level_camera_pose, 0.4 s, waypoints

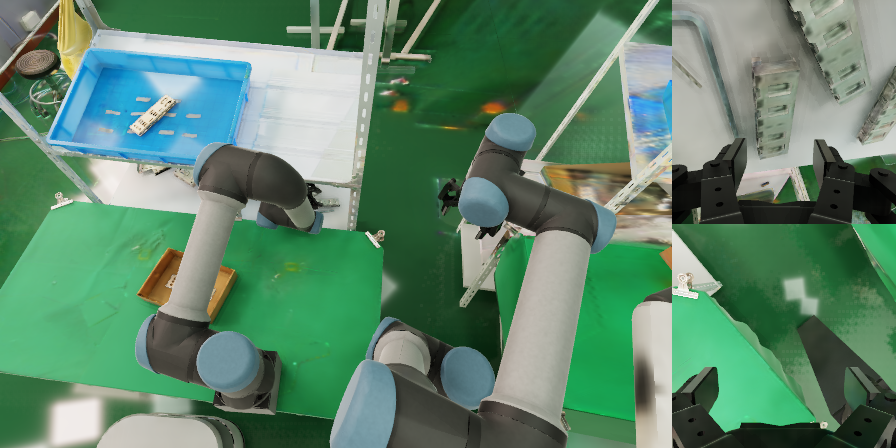R 311 754 458, 1 100 -2, 71 -3 -71, 85. L -36 1248 867, 55 78 30, -13 -27 95, 46. Camera 1311, 2 86 51, 100 -3 0
R578688365501600498571497429085 L491812467555578530487473595046

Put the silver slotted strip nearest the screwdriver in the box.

R578689365 L490821468556580520491482598046
